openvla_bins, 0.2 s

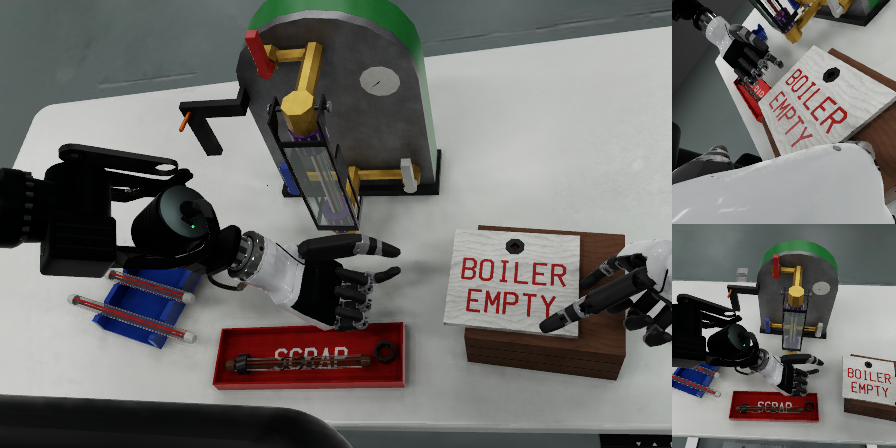R 227 81 638, -72 21 67, 62 -24 75, 86, tips -42 99 192, -35 201 198, -49 122 152, -69 128 142, -89 134 133. L 65 43 736, 96 -28 4, 12 53 84, 32, tips 37 94 198, 40 161 210, 44 111 154, 66 116 149, 87 119 142. Camera 714, -22 -54 -81

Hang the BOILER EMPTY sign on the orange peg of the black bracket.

126 128 129 128 128 128 241 128 128 128 128 128 128 128 128 128 128 128 128 128 128 128 138 128 128 125 133 131 74 128 128 128 128 128 128 128 128 128 128 128 128 128 128 128
